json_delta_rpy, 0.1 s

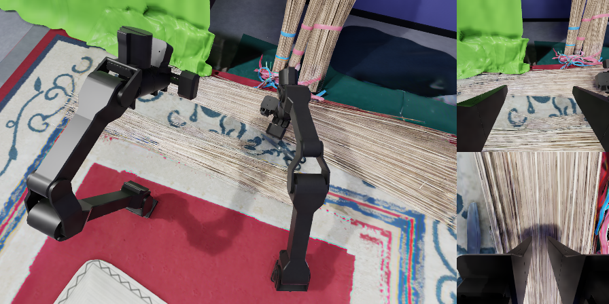R 498 -65 52, 30 -3 -95, 95 -5 30, 19. L 353 253 303, 78 0 -62, 2 -100 2, 86. Camera 28 -47 795, 32 14 -93, 41 -91 0

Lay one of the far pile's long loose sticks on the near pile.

{"right": {"position": {"x": 0.5, "y": -0.2, "z": -1.5}, "grip": 0.23}}
